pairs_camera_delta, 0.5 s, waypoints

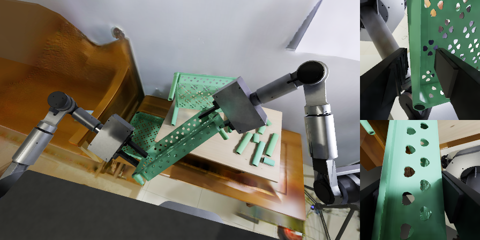R 94 5 570, -63 36 68, 60 79 14, 47. L -139 136 599, 78 61 11, 62 -77 -13, 35. Base. Head 14 57. Camera 1003, -2 -55 -83

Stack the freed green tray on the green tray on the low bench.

R: position x=+0 y=+0 z=+0 rotation rx=+0.0 ry=-0.1 rz=+0.0 grip=-7 | L: position x=+6 y=+4 z=+1 rotation rx=+0.0 ry=+0.0 rz=-0.1 grip=-2 | base forward=+0 left=+0 turn_left=+0.0 | head pan=+0.0 tilt=-0.2
